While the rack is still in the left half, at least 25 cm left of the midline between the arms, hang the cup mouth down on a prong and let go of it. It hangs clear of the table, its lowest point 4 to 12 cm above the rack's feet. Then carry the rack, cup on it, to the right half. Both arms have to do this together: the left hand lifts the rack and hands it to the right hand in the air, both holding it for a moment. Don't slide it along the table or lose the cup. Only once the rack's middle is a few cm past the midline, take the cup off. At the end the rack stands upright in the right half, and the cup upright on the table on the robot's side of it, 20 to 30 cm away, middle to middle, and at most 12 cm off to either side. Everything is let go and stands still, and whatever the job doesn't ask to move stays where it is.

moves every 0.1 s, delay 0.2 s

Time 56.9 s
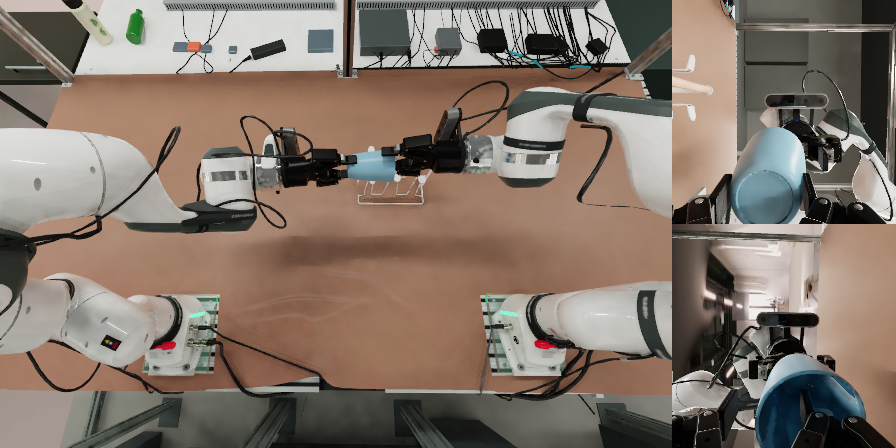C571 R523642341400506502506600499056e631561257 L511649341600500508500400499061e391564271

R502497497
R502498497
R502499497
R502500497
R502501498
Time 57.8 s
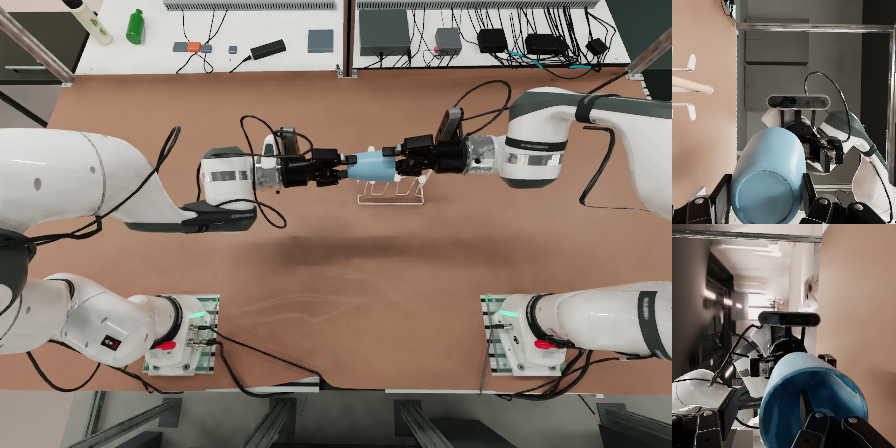C571 R523641340400507502507600500056e631561256 L511649341600500508500400500061e391564271

hold
hold
R500498501499500501460
R500497501500500501460
R499497501500500501460
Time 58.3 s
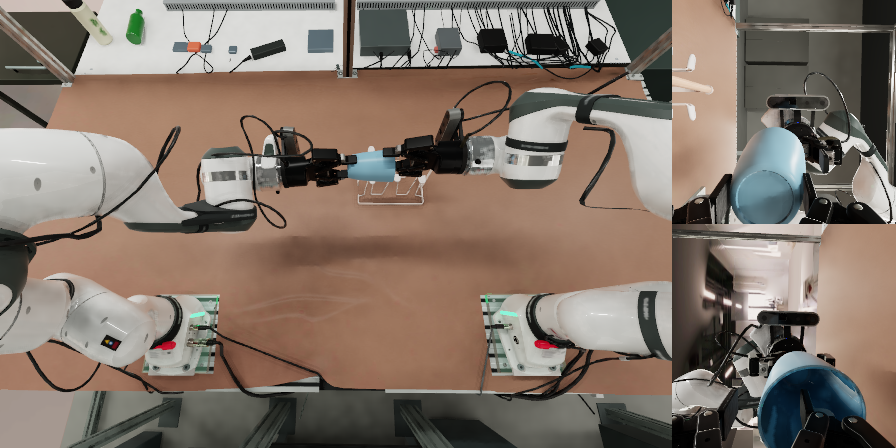C571 R523641340400507502507600500054e631561256 L511649341600500508500400500061e391564271

R499496501500500500462
R499497501500500500477
R499497501500500500488
R499499501500500500493
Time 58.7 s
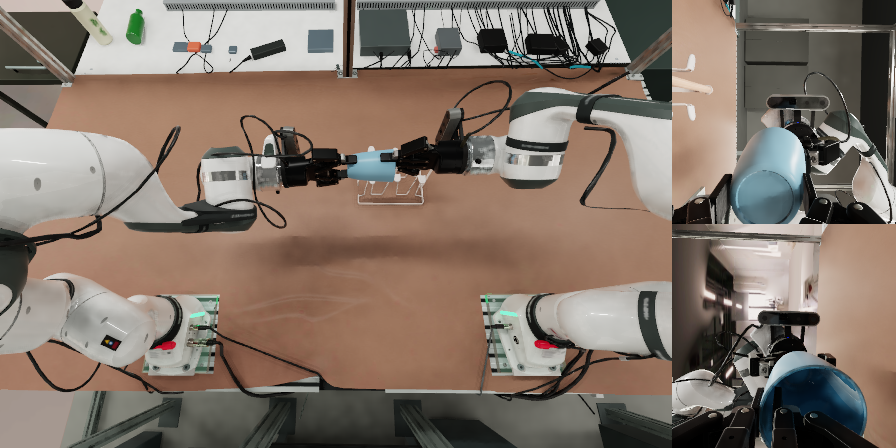C571 R523641340400506502506600500007e631561256 L511649341600500508500400500061e391564271

R499499501500500500493
R499499501500500500493
L499501500500501500527
L498501500500501500527
R499499500 L486501499500501500527
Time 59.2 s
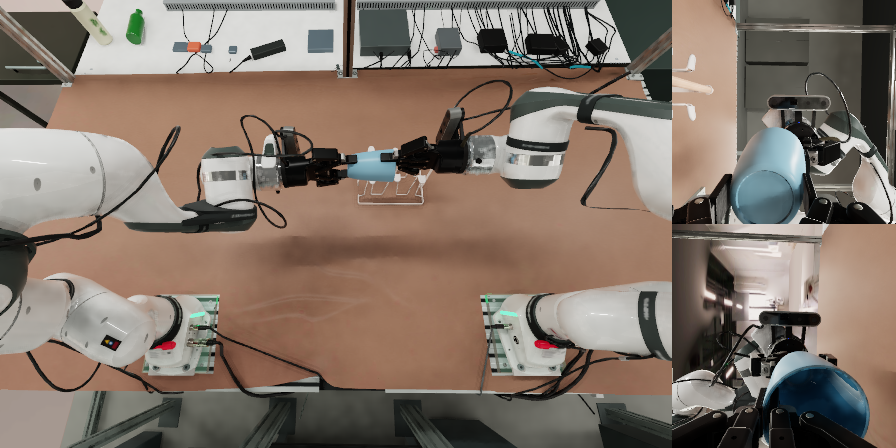C571 R523640340400506502506600500007e631561256 L511649341600500508500400500061e391564271

R499499499 L475501498500501500521
R501499491500500498493 L456501496500501500508
R502500484500500496493 L439500491
R505502471500500484493 L433499488
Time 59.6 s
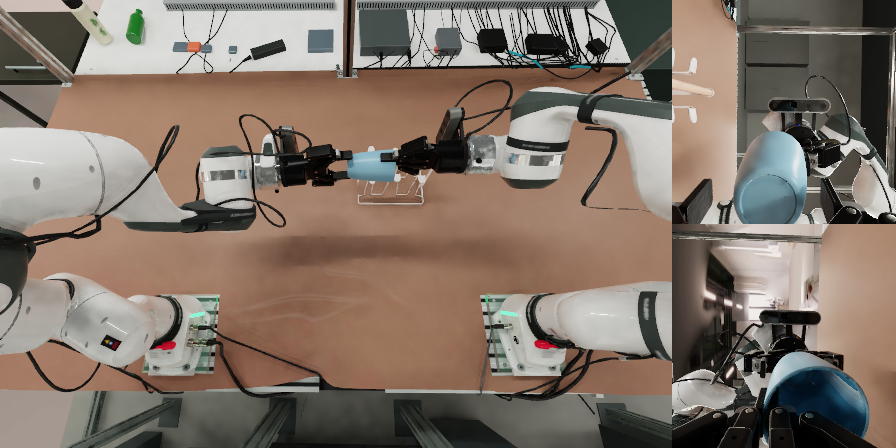C571 R523640340400506502506600499006e631561254 L509650342600500509500400500088e390564270

R508505461501500472493 L433497486
R511505451502500457493 L449497485
R513500449503499450493 L463497485
R513496462505501460493 L478497486
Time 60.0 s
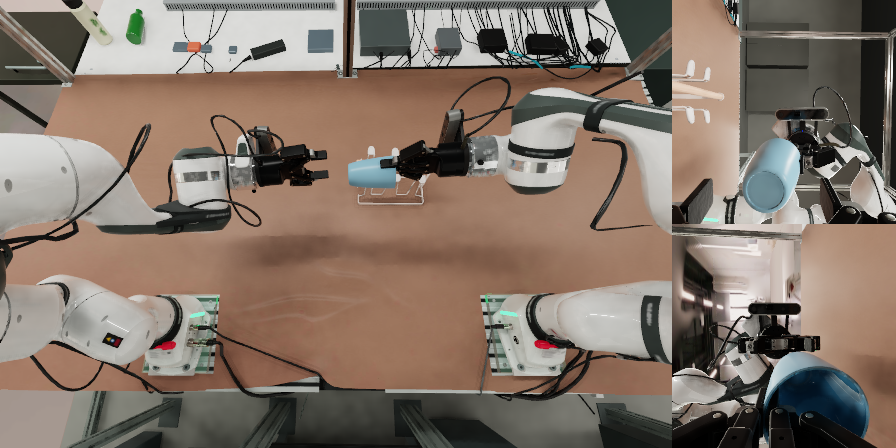C571 R523642333404527500527596496006e632563242 L492650342600500510500400500088e386563265

R513495466506501458493 L486498488
R514503469505500456493 L490499489
R512507480503500463493 L491500491
R510510479502500459493 L491500491
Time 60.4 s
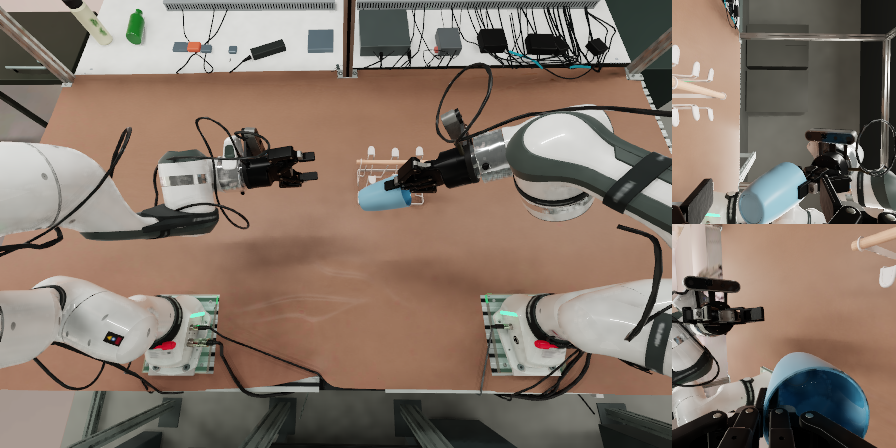C571 R527641319426567501567574498006e634568221 L489649341600500510500400500088e384562262

R513516476501499453493 L491500491
R515532475500499448493 L491499493
R512541477500499448493 L493499495
R507558485500499458493 L496498497
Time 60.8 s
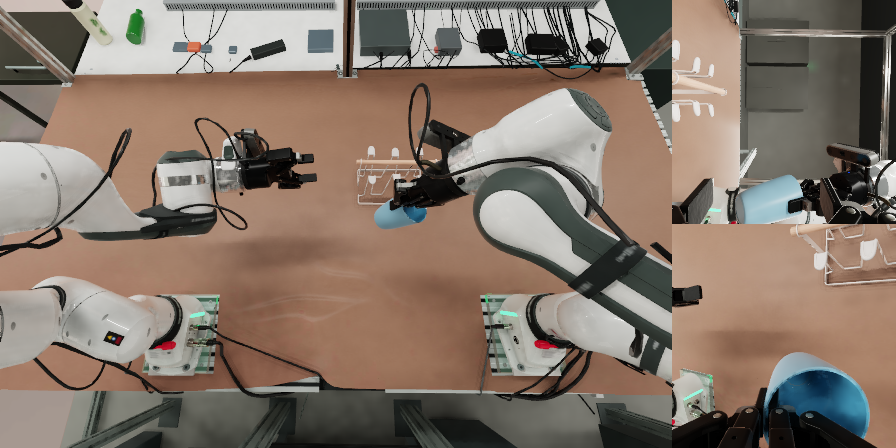C571 R530646309464593503593536497006e629572215 L487650340600500508500400500088e383562262

R504569493498498467493 L499498498
R501576501496497481493
R500577505495497490493
R497576506495496497493
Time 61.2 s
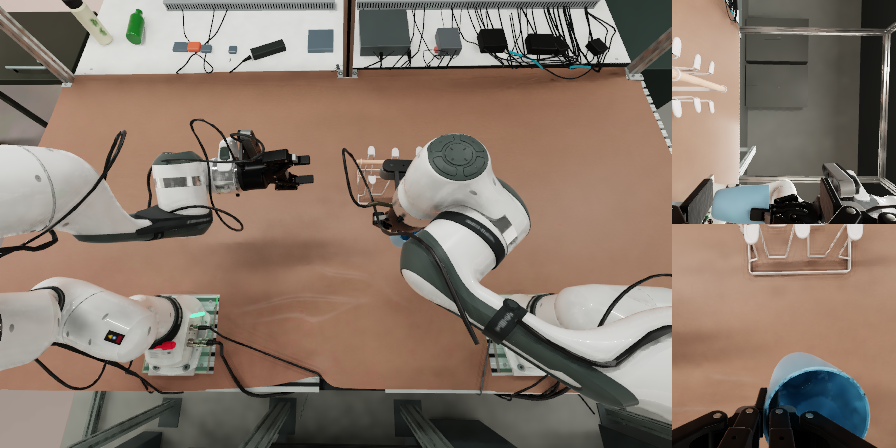C571 R533667303504600507600496495006e617573219 L486649339600500507500400500088e383562261

R497578504496496500493 L501501501
R496574501496496501493 L501501501
R495568500497496501493 L501501501
R493553500497495502493 L501501501
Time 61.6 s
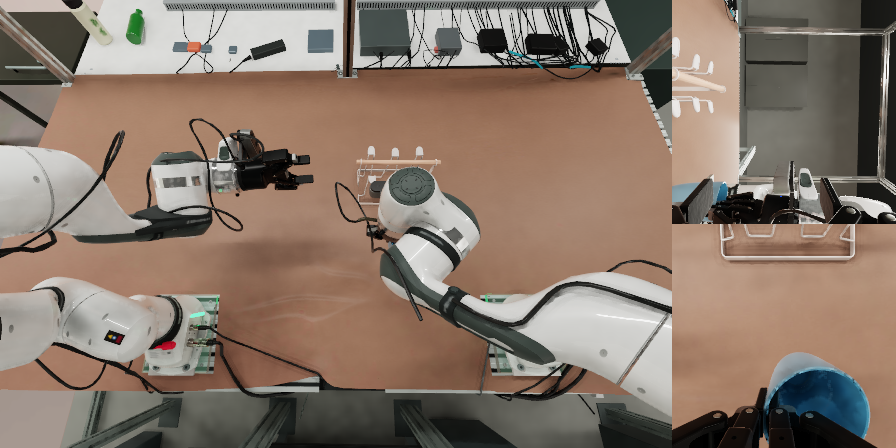C571 R534692305508600505600492494006e608571230 L486649339600500507500400500088e383562260

R491541500498495502493 L501501501
R489524499498496503493 L501501501
R488514498498495504493 L501501501
R488504500499495504493 L501501501
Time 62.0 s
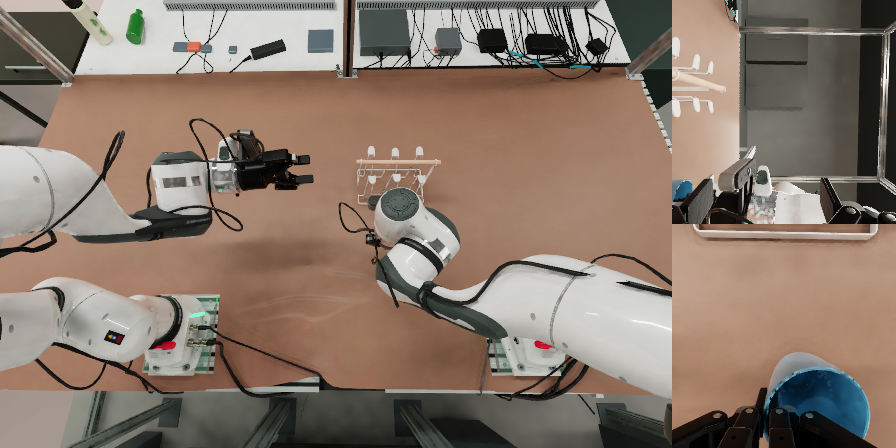C571 R535710305510599503599490493006e600572237 L486649339600500507500400500088e383562260

R488499502500494504493 L501501501
R489498502500494503493 L501501501
R489498502500494503493 L501501501
R489498502500494503493 L501501501
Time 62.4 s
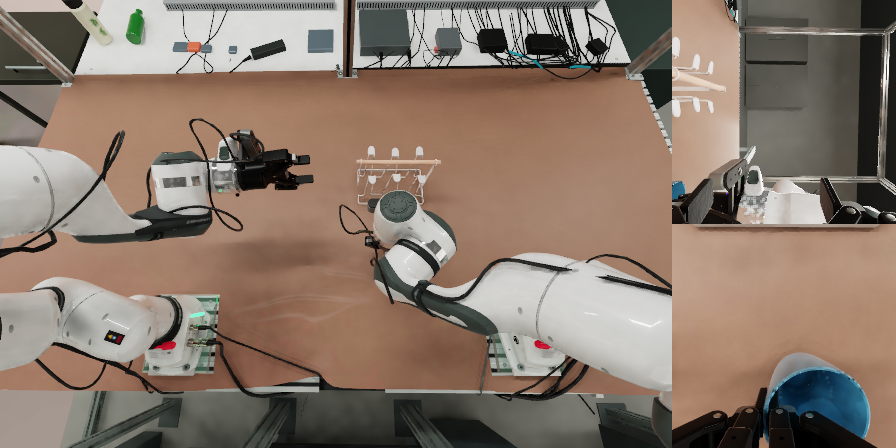C571 R535711304509600502599491492006e599573239 L486649339600500507500400500088e383562261

R489498502500494503493 L501501501
R489498502500494503493 L501501501
R489498502500494503493 L501501501
R489498502500494503493 L501501501
R489498502500494503493 L501501501
R489498502500494503493 L501501501
R489498502500494503493 L501501501
R489498502500494503493 L501501501
R489498502500494503493 L501501501
R489498502500494503493 L501502501
R489498502500494503493 L501502501
R489498502500494503493 L501502501
R489498502500494503493 L501502501
R489498502500493503493 L501502500
R489498502500493503493
R489498502500494503493
R489498502500494503493
R489498502500494503493
R489498501500494503493
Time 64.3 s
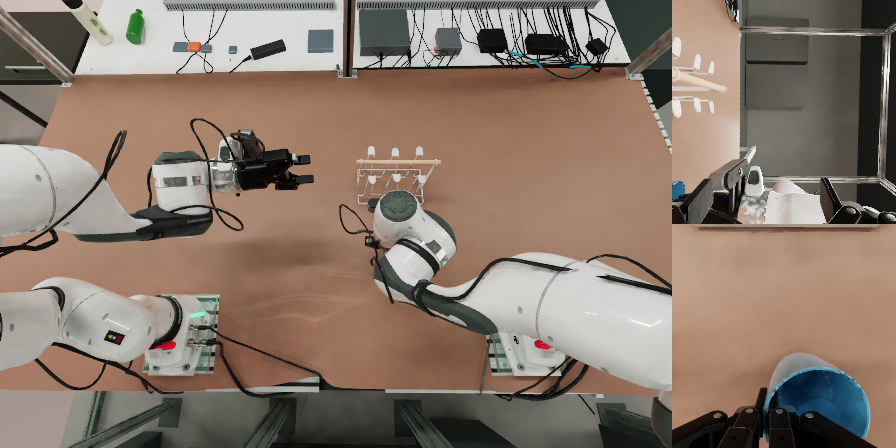C571 R535711304509600502599491493006e599573239 L486649339600500507500400500088e383562261

R489496502500494503540
R489495502500494503540
R489481501500494503540
R489466502500494503540
R489446501500494503536
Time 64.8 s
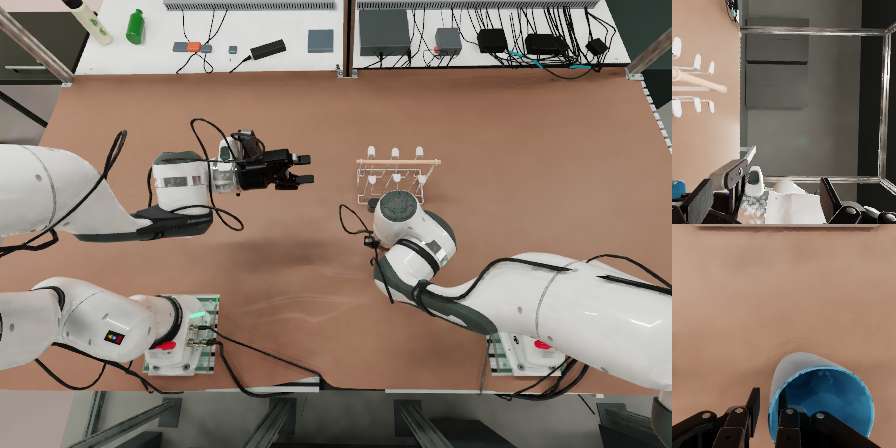C571 R535711304509600502599491493032e600573238 L486649339600500507500400500088e383562261

R491431498499494502524
R491435494498494502512
R493446492497495502500
R496468493497495501500
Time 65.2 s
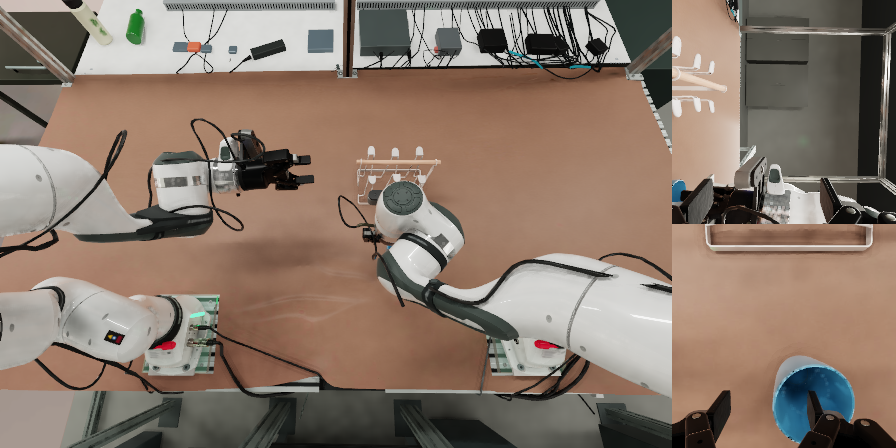C571 R533696306507600505600493494067e605571235 L487649339600500507500400500088e383562261

R499483496498496500500
R500491498498496499500
R500493499498496499500
R500494499498496499500
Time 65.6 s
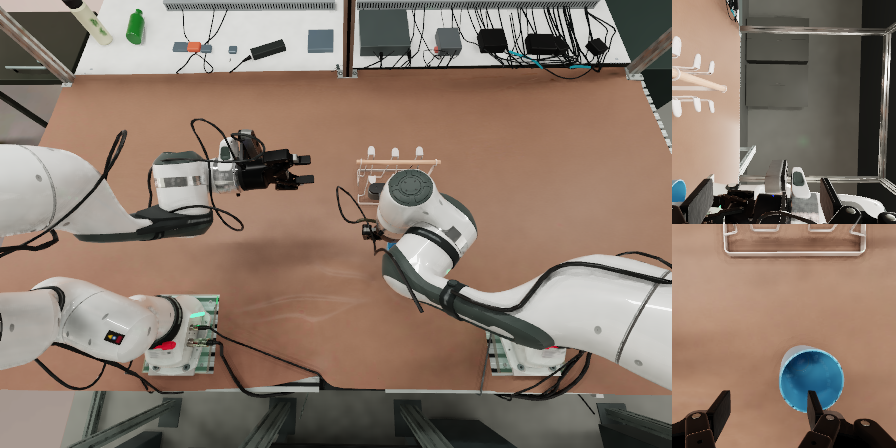C571 R532690305506600504600495494067e611569233 L487649339600500507500400500088e383562261

R499493499498496499500
R498494498498496500500
R497495497497497501500
R497497497498498501500
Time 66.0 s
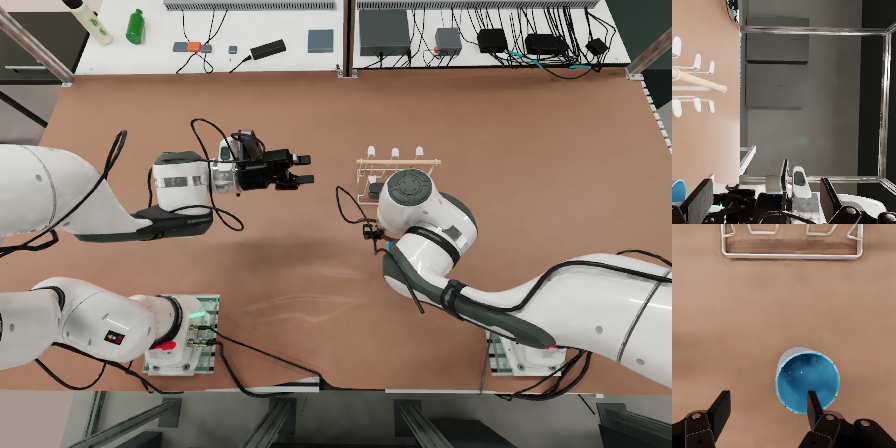C571 R533689306507600505600493496067e611568234 L487649339600500507500400500088e383562261

R498499498
hold
hold
hold
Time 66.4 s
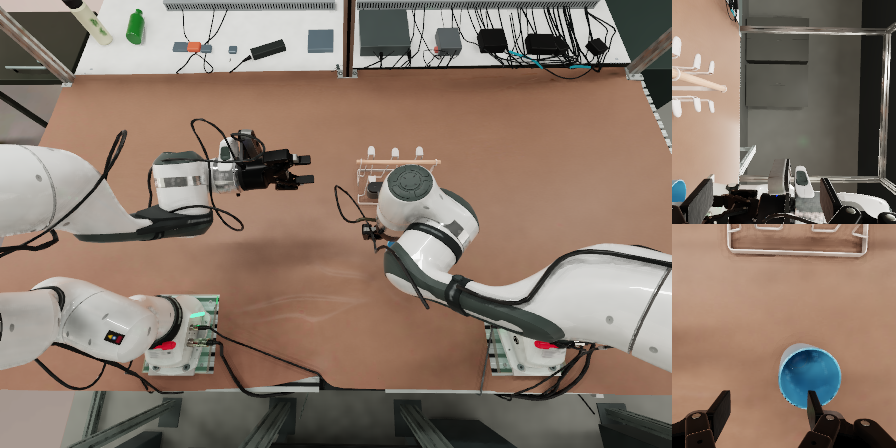C571 R532688305506600502600494498067e612567237 L487649339600500507500400500088e383562261

hold
hold
hold
hold
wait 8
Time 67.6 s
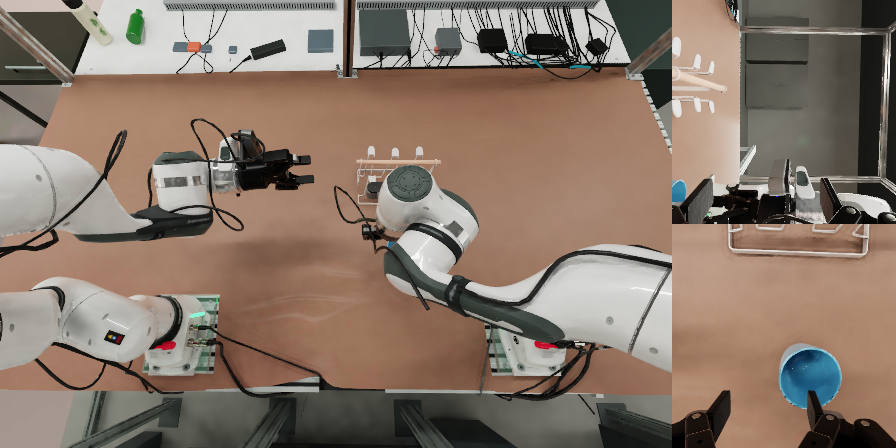C571 R532688305506600503600494498067e612567236 L487649339600500507500400500088e383562261

done
